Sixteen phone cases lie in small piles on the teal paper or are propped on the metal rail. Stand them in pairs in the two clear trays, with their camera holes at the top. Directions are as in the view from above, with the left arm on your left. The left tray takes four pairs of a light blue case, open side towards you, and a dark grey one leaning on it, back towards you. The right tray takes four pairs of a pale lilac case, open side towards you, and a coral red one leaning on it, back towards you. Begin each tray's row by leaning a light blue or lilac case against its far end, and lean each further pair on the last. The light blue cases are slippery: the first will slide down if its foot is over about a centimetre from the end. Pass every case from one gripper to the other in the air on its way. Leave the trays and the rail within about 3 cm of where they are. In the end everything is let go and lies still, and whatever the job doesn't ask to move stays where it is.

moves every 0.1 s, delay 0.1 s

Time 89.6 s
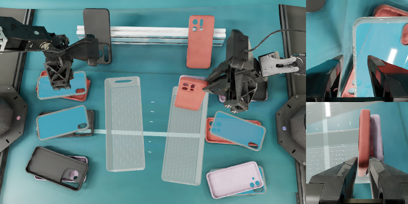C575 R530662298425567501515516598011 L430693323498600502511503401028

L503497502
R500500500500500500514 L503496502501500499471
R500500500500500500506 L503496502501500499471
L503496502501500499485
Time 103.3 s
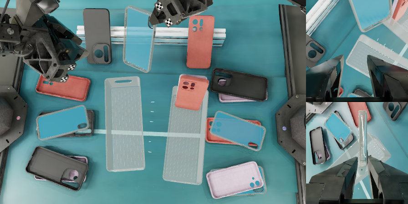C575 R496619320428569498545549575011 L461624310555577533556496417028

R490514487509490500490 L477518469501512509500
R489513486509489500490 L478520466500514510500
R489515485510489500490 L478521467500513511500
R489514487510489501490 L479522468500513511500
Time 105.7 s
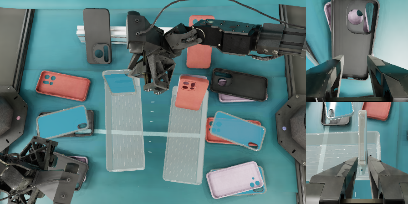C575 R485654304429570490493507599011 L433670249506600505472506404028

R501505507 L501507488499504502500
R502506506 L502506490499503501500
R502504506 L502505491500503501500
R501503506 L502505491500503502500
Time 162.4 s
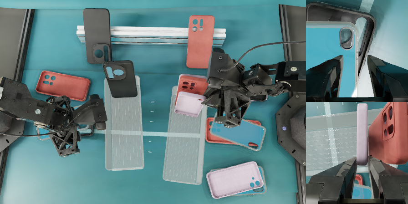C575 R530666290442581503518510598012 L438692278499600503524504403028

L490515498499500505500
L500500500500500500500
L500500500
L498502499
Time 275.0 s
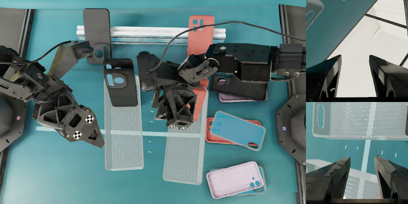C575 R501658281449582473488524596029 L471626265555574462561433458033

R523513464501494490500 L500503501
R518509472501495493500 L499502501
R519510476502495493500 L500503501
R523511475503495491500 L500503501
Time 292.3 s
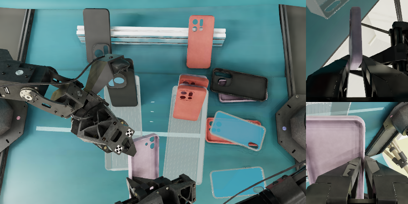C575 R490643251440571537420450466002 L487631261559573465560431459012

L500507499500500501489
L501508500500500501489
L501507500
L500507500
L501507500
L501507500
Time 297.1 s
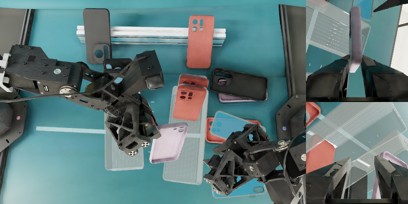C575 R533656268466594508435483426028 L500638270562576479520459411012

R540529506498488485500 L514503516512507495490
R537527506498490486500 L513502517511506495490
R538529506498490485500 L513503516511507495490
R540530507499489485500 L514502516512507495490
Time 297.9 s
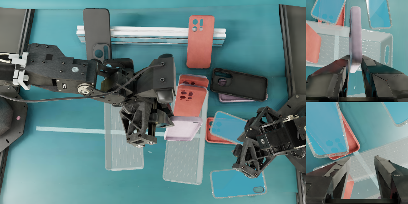C575 R549667276486599502454495411028 L506642276567573486496484401012

R526519501499495490500 L508500512505502497490
R522517500499496491500 L507499511504501498490
R520515499498497491500 L505499509503501498490
R518513498499497492500 L504500509503501499490
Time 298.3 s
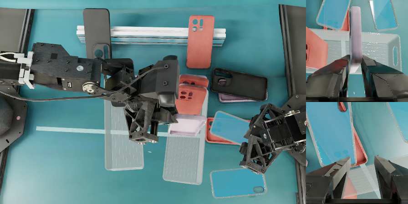C575 R554670277492600501459497409028 L508642278568572487491490401012

R518513498499497492500 L505500509503500499490
R518514498499496492500 L505500509503500498490
R519515499499496491500 L505499509503501498490
R517513497499497492500 L504500508
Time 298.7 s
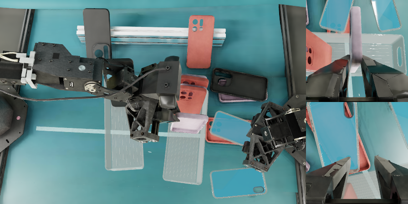C575 R556672278495600500462498408028 L509642279569572488488494401012

R515511496499499493500 L502500508
R513510495499499494500 L502499507
R513510495499499494500 L502498506
R512509495499499494500 L502500506
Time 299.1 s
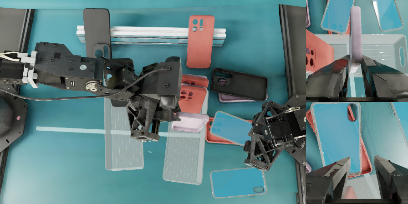C575 R557673279496600500463499407028 L509643279569572488487496401012

R512509495499499494500 L502499506
R511509495499499494500 L502498506
R511509495499499494500 L502498506
R512509495499499494500 L502498506
R511509495499499494500 L502498506
R511509495499499494500 L501499505
R511509495499499494500 L500501504
R512509495499499494500
R511509495499499494500
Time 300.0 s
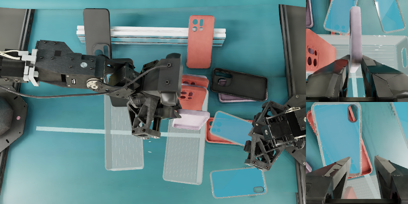C575 R557673279496600500463499407028 L510643281569571489488496401012

R511509495499499494500
R511509495499499494500
R511509495499500494500
R511509495499500494500
R511509495499499494500
R511510495499499494500
R511509495499499494500
R511509495499499494500
R511509495499500494500
R511509495499499494500
R511509495499499494500
R511509495499500494500
R511509495499499494500 L501502501
R511509495499500494500 L502504503499500500490
R511509495499500494500 L503511505497500500490
R511509495499500494500 L504519508495500500490
R511509495499499494500 L503527509496500501490
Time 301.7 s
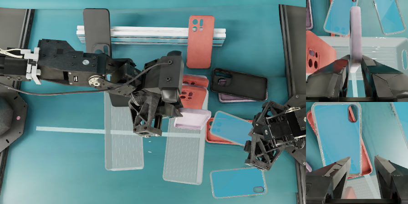C575 R557673279496600500463499407028 L511643282570570487488494401012

R511509495499499494500 L501532508497500502490
R511509495499500494500 L500527505
R511509495499500494500 L498524503
R511509495499500494500 L498522504
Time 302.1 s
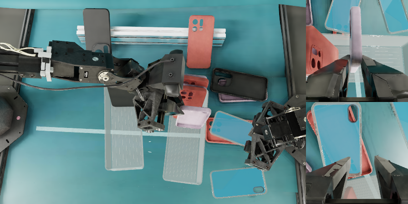C575 R557673279496600500463499407028 L512651285570570485488491401012

R511509495499499494500 L498521503
R511509495499499494500 L498518503
R511509495499499494500 L497517502
R511509495499500494500 L497514501
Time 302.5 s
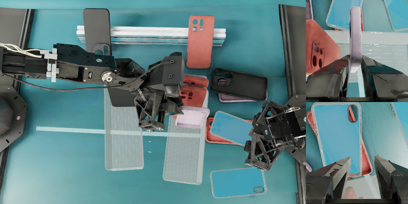C575 R557673279496600500463499407028 L512656286570570485488490401012

R511509495499499494500 L497513501
R511509495499499494500 L497514502
R511509495499500494500 L497515502
R511509495499500494500 L497513502
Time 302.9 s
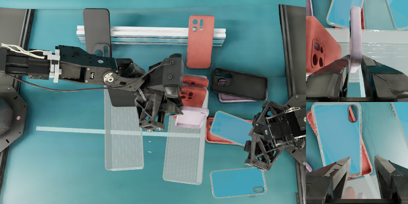C575 R557673279496600500463499407028 L512658286570570485488490401011

R511509495499499494500 L497511500
R511509495499499494500 L497507499
R511509495499500494500 L497506500
R511509495499500494500 L497506500
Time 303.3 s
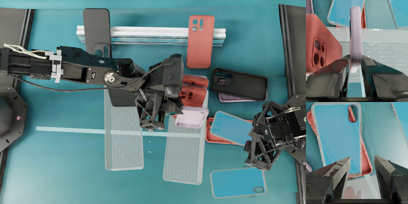C575 R557673279496600500463499407028 L512659287570570485488490401011

R511509495499499494500 L497506500
R511509495499499494500 L497506500
R511509495499500494500 L497506499
R511509495499500494500 L496507499
R511509495499499494500 L497506499
R511509495499499494500 L498504500
R511509495499500494500 L499503500
R511509495499500494500 L499502499
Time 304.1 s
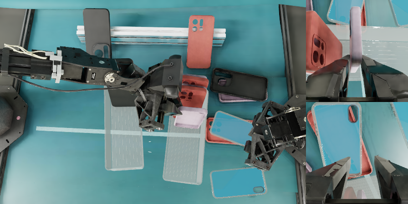C575 R557673279496600500463499407028 L512660287569570485488490401011

R511510495499500494500
R511509495499499494500
R511509495499499495500
R511509495499500495500
R511509495499499494500 L499502499
R511509495499499494500
R510509495499500494500
R511510495499500494500
R510509495499499494500
R511510495499499494500
R510509495499500494500
R511510495499500494500
R511509494499499494500
R510509495499499494500 L500500503
R510509495499500494500 L500501505499499499490
R510509495499500494500 L500501508
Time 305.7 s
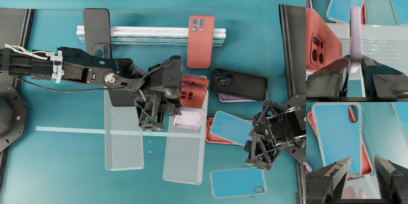C575 R557673279496600500463499407028 L511661287569571484488490401011

R510509494499499495500 L501502510
R511509495499499494500 L501503510
R510509494499499494500 L501502508
R511510495499500494500 L501503506
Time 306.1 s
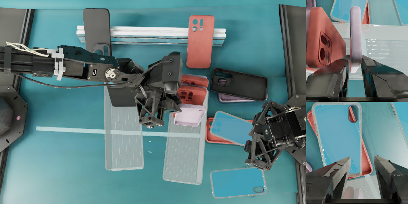C575 R557673279496600500463499407028 L512662289570570484489489401011

R510509495499500494500 L500505504
R511509494499499494500 L500504502
R511510495499499494500 L500504502
R510509495499499495500 L500504502
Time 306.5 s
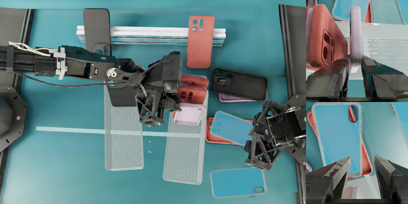C575 R557673279496600500463499407028 L512663290570570484489489401011

R511509494499499494500 L500505502
R511509495499500494500 L500504502
R511509494499499494500 L500504502
R511509494499499494500 L500505502
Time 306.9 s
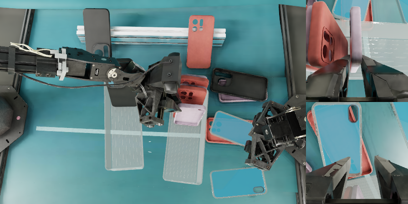C575 R557673279496600500463499407028 L512665290570570484489489401011

R511509495499499494500 L500506502
R510509495499500494500 L500500500
R510509495499500494500 L500500500
R510509495499499494500 L500499500
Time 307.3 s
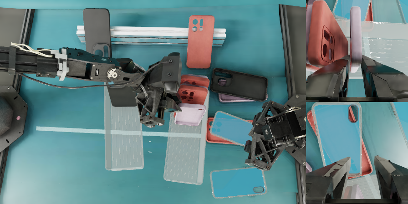C575 R557673279496600500463499407028 L512665290570570485489489401011

R511509494499499494500 L500499500
R511509494499499494500 L500497500
R510509495499500494500 L500497499
R510509495499500494500 L501496499
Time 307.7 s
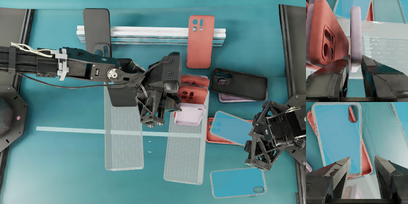C575 R557673279496600500463499407028 L512665290570570485490489401011

R511509494499499494500 L501496499
R510509494499499494500 L501495499
R510509495499500494500 L500497499
R510512495499499494500 L501496499
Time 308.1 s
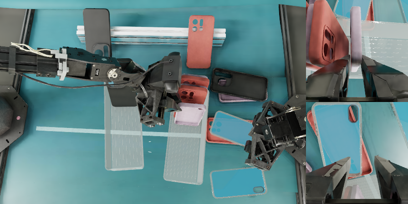C575 R557673279496600500463499407028 L512665290570570485490489401011

R510514495499499494500 L501496499
R510517495499499493500 L500497499
R511518495498499493500 L501496499
R511519496498499493500 L501496499
R511519495499499493500 L501496499
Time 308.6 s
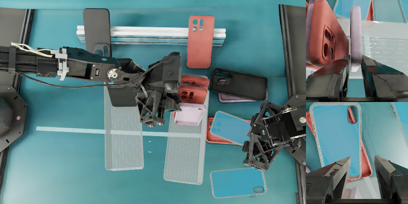C575 R557675279497600500464499407028 L512665290570570485490489401011

R512519495499499493500 L501496499
R513519495499499492500 L501495499
R512518495499499493500 L501495499
R512518496499499493500 L501495499
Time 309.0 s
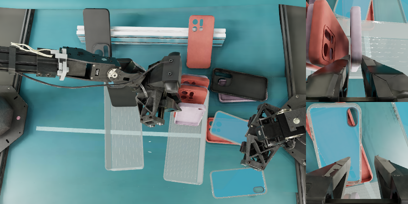C575 R556678279498600500464499407028 L512665290570570485490489401011

R512517496499499493500 L501496499
R512517496499499493500 L501496499
R513518496499499493500 L501495499
R513518496499499493500 L501496499
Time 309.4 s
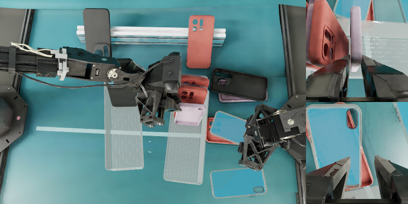C575 R556681279499600500464499407028 L512665290570570485490489401011

R513518496499499493500 L501496499
R513518496499499493500 L501496499
R513518495499499493500 L501496499
R514518496499499492500 L501496499
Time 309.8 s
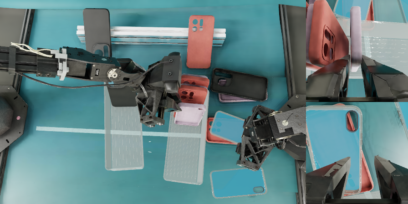C575 R556684279500600499465499406028 L512665290570570485490489401011

R514515496499499493500 L501495499
R514515496499500494500 L501496499
R514516496499500494500 L501495499
R514517496499500494500 L501496499
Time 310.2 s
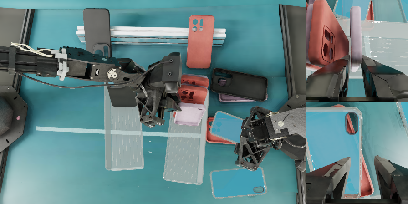C575 R555686279501600499466499406028 L512665290569570485490489401011

R514517496499500494500 L501496499
R514517496499500494500 L501496499
R515516496499500493500 L501496499
R515515496499500493500 L501495499
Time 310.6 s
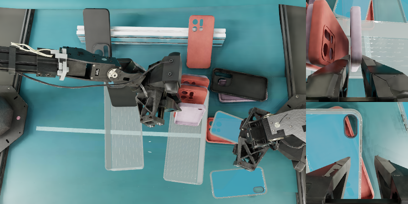C575 R555689279501600499465499406028 L512665290569570485490489401011

R515514496499500494500 L501496499
R515514496499500494500 L501496499
R515514496499500494500 L501496499
R515513497500500494500 L501496499
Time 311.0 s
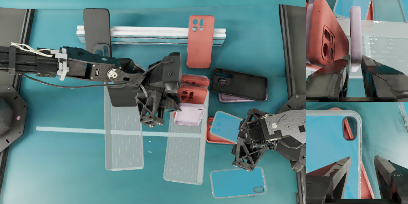C575 R555691279501600498465499406028 L512665290569570485490489401011

R515513496500500494500 L501496499
R515513497500500494500 L501497499
R500500500500500500500 L501495499
L501497499
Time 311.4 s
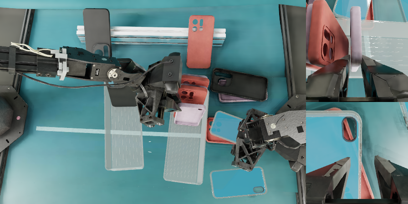C575 R555692279500600499466499406029 L512665290569571485489489401011

R503502498 L501496500
R507504496499500497500 L501497499
R508505495499500496500 L501497499
R509505495499500496500 L501496499
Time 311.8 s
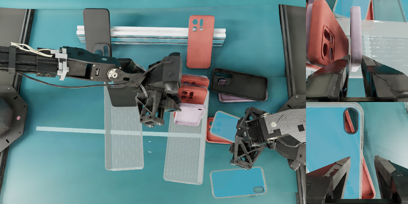C575 R553691280498600499466499406029 L512665290569571485489489401011

R508505495499500496500 L501496499
R508505495499500496471 L501497499500500499514
R508504495499500496471 L501497499500500499505
R509504495499500496485 L501496499
R509505495499500496500 L501496499
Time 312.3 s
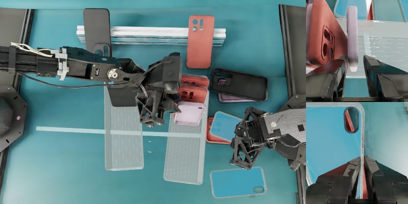C575 R553691280498600499466499406002 L512665290569571485489489401018

R508505496499500496500 L500495499
R508505495499500496500 L498494500
R508505495499500496499 L495492501
R508505495499500496499 L493487502
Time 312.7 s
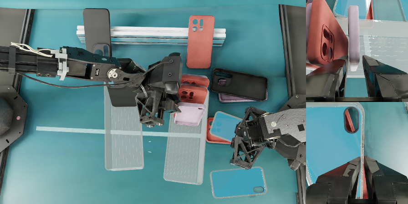C575 R553691280498600499465499406002 L511665290569571485489489401016

R509502495499500496499 L488484504
R509499495499500496499 L485481506
R508486495499501497499 L479472507498497499500
R508475495499501497499 L475463506496494499500
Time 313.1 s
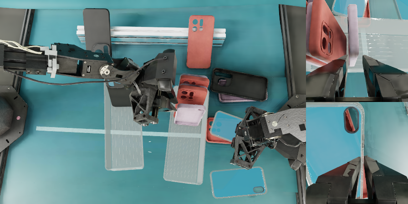C575 R553689280498600499465499406002 L508660290569570484489489401016

R508471497499506497499 L473454505494490500500
R507470498499510498499 L474448504492487501500
R505479500499514499499 L477452506491486501517
R504488500499515500499 L481455507492487501517
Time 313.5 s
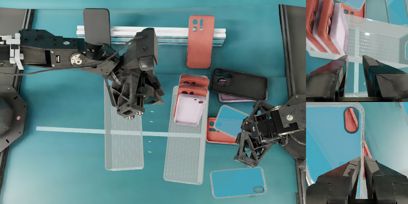C575 R554678281495600500458498409002 L499645291570570486503478402020

R503495499498514499499 L487462509494489500510
R503496499498514499499 L487462513494489499500
R501495500498516500499 L486461517492487499500
R501496499498513500499 L488465516493489499500
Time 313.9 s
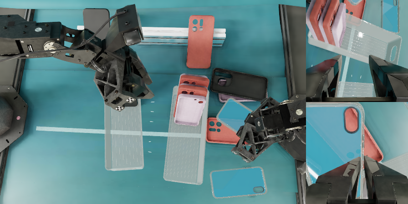C575 R554673283491600501441495419002 L494632293570571489518468407033

R500496500498514500499 L487466519493488500500
R499496500498515500499 L486466523492487500500
R500497499497513500499 L488471521494489500500
R500497499497513500499 L488472525494489500500
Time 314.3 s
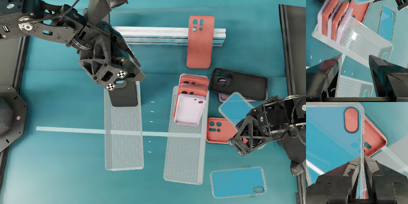C575 R553670285486599502428492431002 L490622299570571492532459414033

R498496500497515501499 L487473527492488500500
R499497499497513500499 L488474527493489499500
R498497499497513500499 L488476531493488499500
R498497500497514501499 L487477532493488500500
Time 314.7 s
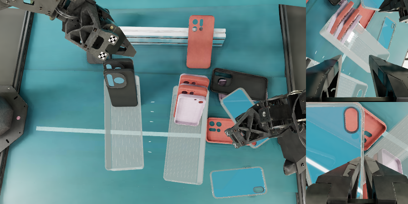C575 R553667287482598504417487445002 L485614308569572495544453424033

R498497500497513501499 L487477533493488500500
R497497500496514501499 L488480536493489500500
R496497501496515501499 L488482537492489500500
R496497500496513501499 L491486535493490500500
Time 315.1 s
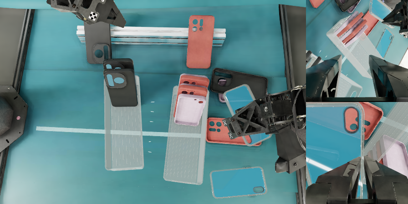C575 R552664289478597506410482461002 L480607320569572499555447436033

R495495501495515502499 L494492530494492501500
R494495502495518503499 L497495525495494501500
R492493504495520504499 L499498516497496500500
R491493504494520505499 L501500509
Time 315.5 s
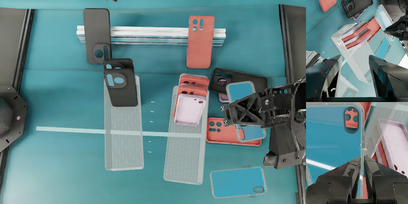C575 R550661291473596508405475482002 L477603329568573500561443445033

R490492504494520505499 L503501504
R490492505494520505499 L503502503
R490493505493520505499 L503501503
R489493505493520505499 L503502503
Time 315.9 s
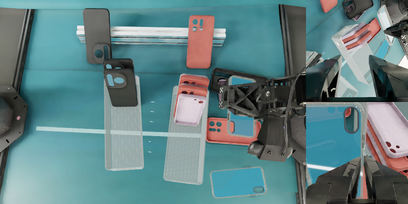C575 R548657294467593512407465509002 L477603330568573500561443446033

R489493505493519506499 L503500504
R488493505493519506499 L503502504
R488494506493519506499 L504501504
R487494506492519506499 L503502504
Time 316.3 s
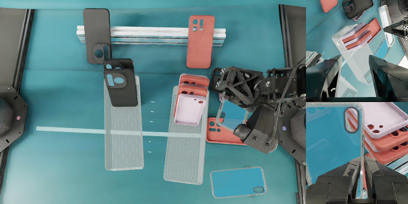C575 R544653297460590516416457534002 L477603330568573500561443446033

R486494507492519507499 L503502504
R486495507492519506499 L504501504
R485495507492519506499 L503500504
R485495507491519507499 L503502504
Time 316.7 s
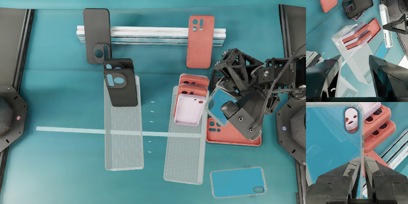C575 R540649300455587521433452556002 L477603330568573500561443446033

R484495507491518508499 L503502504
R484495508491518508499 L503501504
R483495508491518508499 L503502504
R484495508491518508499 L503502504
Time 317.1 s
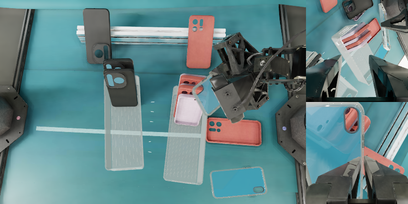C575 R535646304451583526455450574002 L477603330568573500561443446033

R483494508491517509499 L503501504
R483495508491517509499 L503501504
R482495509490517509499 L501500503
R482495509490517509499 L501500502
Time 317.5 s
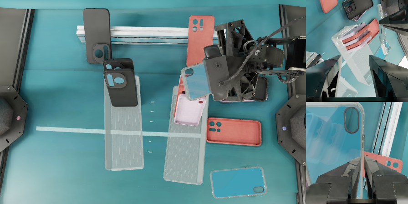C575 R529642308447579531481453586002 L478603330568573500562443446033

R481495509490517510499 L501500503
R481495509490517511499 L501500502
R481496509490516510499 L501500502
R481495510490516510499 L501500502
